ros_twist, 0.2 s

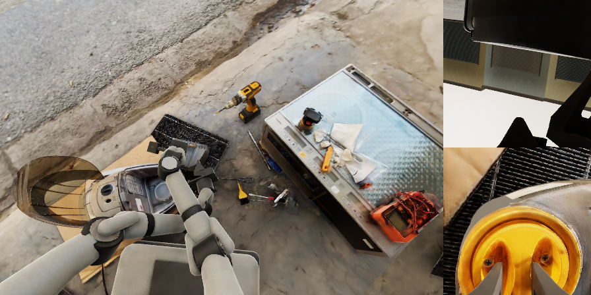R 543 112 127, 25 27 -93, 96 -18 20, 16. L 504 7 159, 89 37 -26, -41 90 -12, 0. Camera 254 -174 935, 38 11 -92, 8 -99 -9

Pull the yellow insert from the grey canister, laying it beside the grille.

right_twist: {linear: {x: 0.003, y: 0.005, z: -0.019}, angular: {x: 0.00, y: 0.00, z: 0.00}}
right_gripper: {position: 0.017}
left_twist: {linear: {x: 0.004, y: -0.008, z: -0.001}, angular: {x: 0.00, y: 0.00, z: 0.00}}
left_gripper: {position: 0.000}
